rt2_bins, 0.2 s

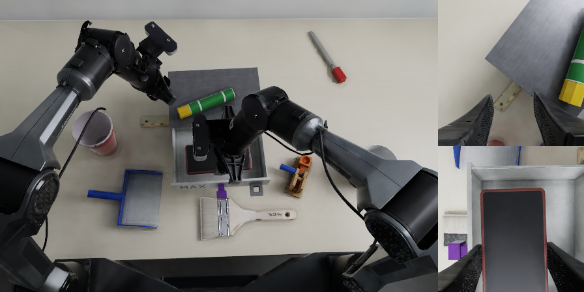R 247 -21 146, -4 34 -94, 100 6 -2, 68. L 408 107 178, 25 -24 -94, -73 -68 -2, 44. Camera -3 -2 848, 36 -3 -93, -3 -100 2

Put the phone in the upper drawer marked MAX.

0 131 130 106 127 129 128 108 129 129 126 129 128 126 142
